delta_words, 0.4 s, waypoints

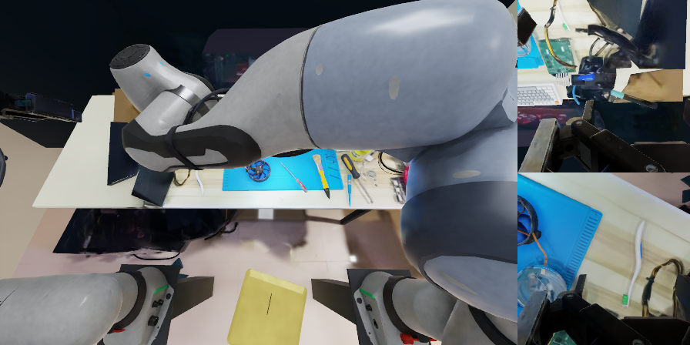R -205 532 306, 1 100 1, -91 1 -41, 87. L -424 304 284, 0 87 49, -100 -1 3, 88. Camera 704, -2 90 44, 100 2 0

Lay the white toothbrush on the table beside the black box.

R right 6 up 8 near 3 tipnear 1 open 1
